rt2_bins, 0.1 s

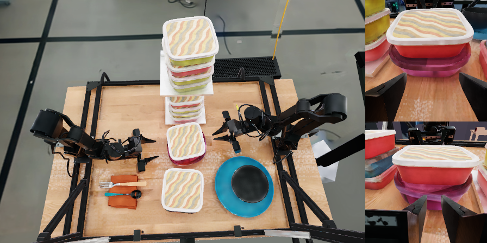R 31 -142 89, -16 92 -35, 99 16 -3, 17. L -13 128 76, 17 -92 -34, -98 -18 -2, 65. Camera -256 16 968, 38 -2 -92, -4 -100 0

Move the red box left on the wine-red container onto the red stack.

0 127 132 128 128 128 128 202 129 123 128 128 128 128 46
